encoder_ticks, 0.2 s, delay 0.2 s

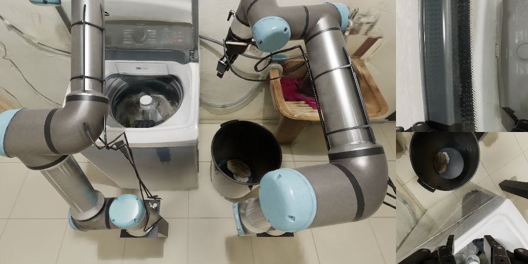R joints 97 -92 74 -77 -78 -47, 449 -52 1128, 5 21 -98, -82 56 8, 44. L joints 92 -72 47 -119 -93 -88, 754 450 1336, 81 -2 -58, -58 1 -82, 87. Camera -125 49 1681, 49 -1 -87, 0 -100 1
3156,1000,2893,1175,1155,1511,44,3097,1225,2577,693,993,1048,87

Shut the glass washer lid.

3156,1000,2893,1175,1155,1511,44,3100,1164,2656,677,990,1050,87
